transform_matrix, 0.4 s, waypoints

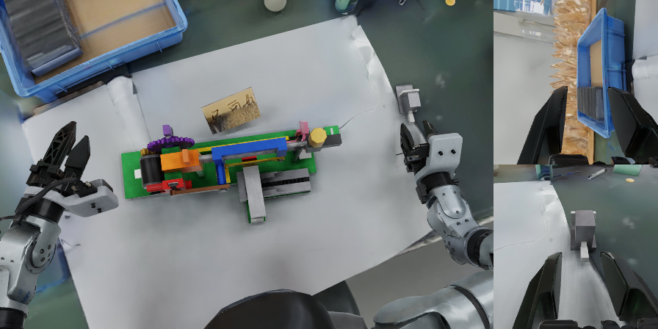R 264 -348 30, 92 -16 -35, -18 -98 -2, 34. L 377 191 184, 82 -51 -26, -31 -1 -95, 36. Camera 155 4 824, 17 -5 -98, -30 -95 0
right matrix: 0.341 -0.176 0.923 0.264 -0.080 -0.984 -0.158 -0.348 0.937 -0.020 -0.350 0.030; gripper: 0.034
left matrix: -0.479 -0.311 0.821 0.377 -0.861 -0.013 -0.508 0.191 0.168 -0.950 -0.261 0.184; gripper: 0.036

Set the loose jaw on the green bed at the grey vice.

right matrix: 0.337 -0.174 0.925 0.268 -0.073 -0.985 -0.158 -0.350 0.939 -0.015 -0.345 0.030; gripper: 0.033
left matrix: -0.486 -0.306 0.819 0.377 -0.857 -0.020 -0.516 0.191 0.174 -0.952 -0.253 0.185
